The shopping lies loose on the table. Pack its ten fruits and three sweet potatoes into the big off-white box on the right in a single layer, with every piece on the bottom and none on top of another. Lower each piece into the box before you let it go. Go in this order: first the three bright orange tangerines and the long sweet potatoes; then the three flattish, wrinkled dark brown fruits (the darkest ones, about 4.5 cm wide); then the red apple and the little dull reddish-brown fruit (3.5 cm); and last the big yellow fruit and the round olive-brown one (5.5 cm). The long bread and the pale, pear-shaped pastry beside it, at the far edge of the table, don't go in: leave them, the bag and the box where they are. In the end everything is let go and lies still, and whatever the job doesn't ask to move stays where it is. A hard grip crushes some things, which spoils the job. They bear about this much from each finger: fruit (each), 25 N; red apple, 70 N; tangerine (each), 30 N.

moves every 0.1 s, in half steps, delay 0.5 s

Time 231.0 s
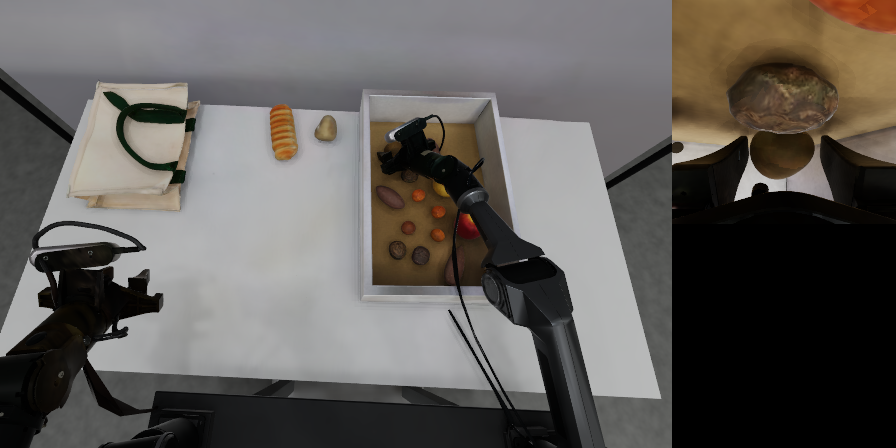C569 R535688367462565566413500450064 L417632276486578561402479504045

R548370491496518498500
R591360476496534496500
R628378462496546496500
R655412448496548496500
R663434440496544498500
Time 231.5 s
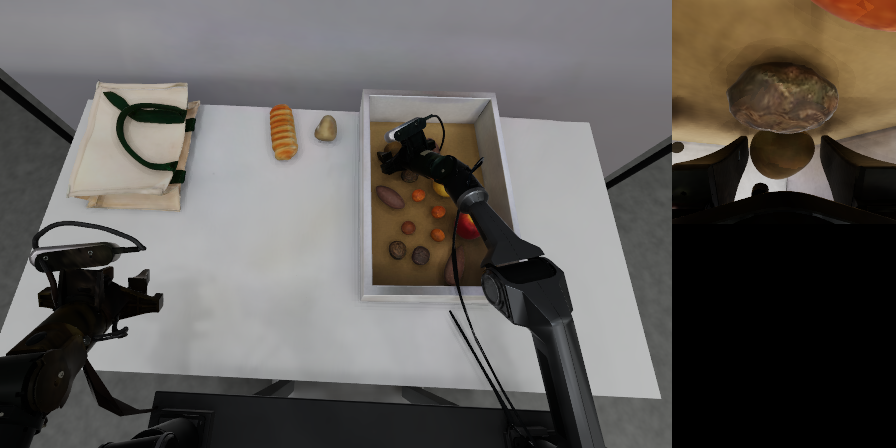C569 R535686366462566565413499451064 L417632276486578561402479504045

R664442437494536496500
R663444440494530496500
R665446439490530497500
R666452433484530497500
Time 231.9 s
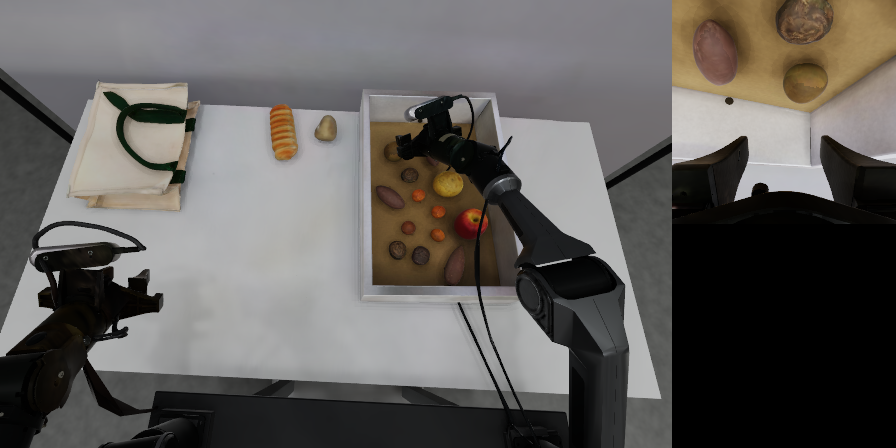C569 R550664361478568570405501470064 L417632276486578561402479504045

R658464428480532497500
R649470422478532497500
R604482439482524497500
R565492456486516499500
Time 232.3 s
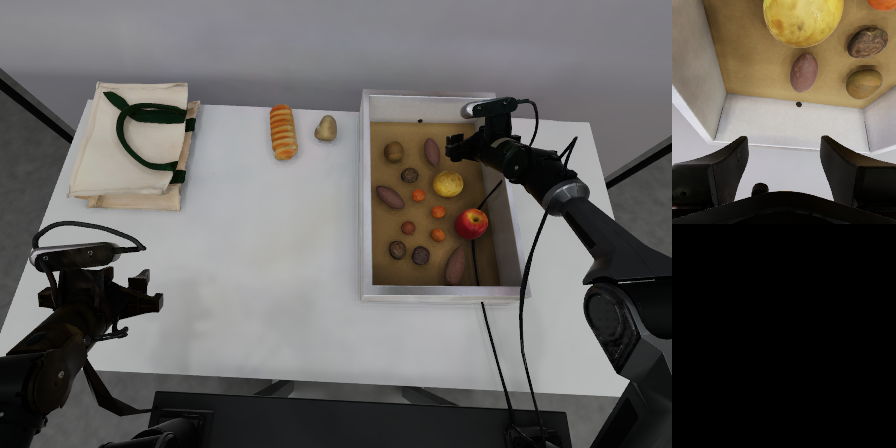C569 R576655352493571570401502488065 L417632276486578561402479504045

R532500474490508499500
R513502481494504500500
R505500486
R503500490
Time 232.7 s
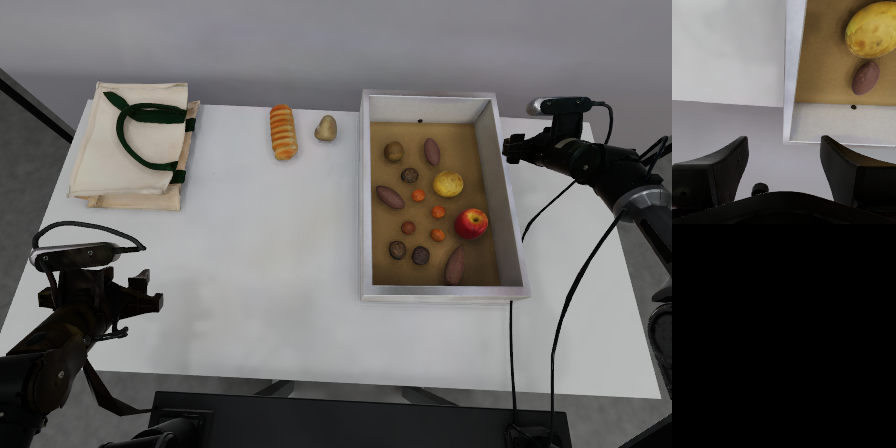C569 R600648342506577564400504505065 L417632276486578561402479504045

R503500490
R503498490
R503498492
R504500494
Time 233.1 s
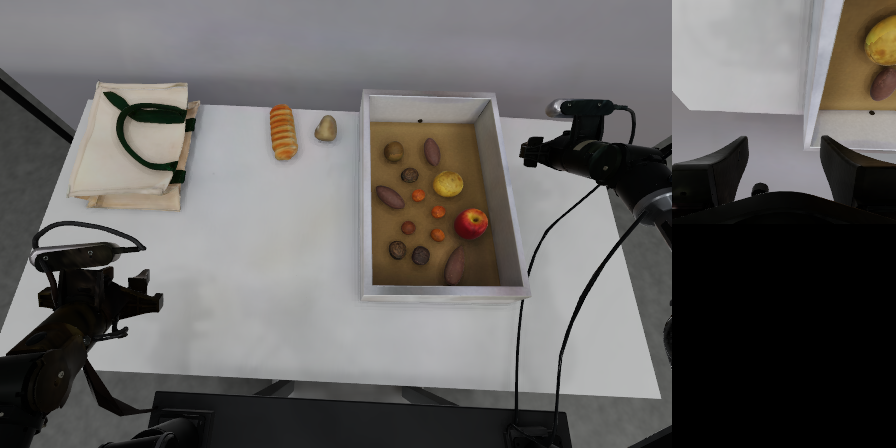C569 R603648340508578561400504508065 L417632276486578561402479504045

R504502496
R504502498
R504500498
hold
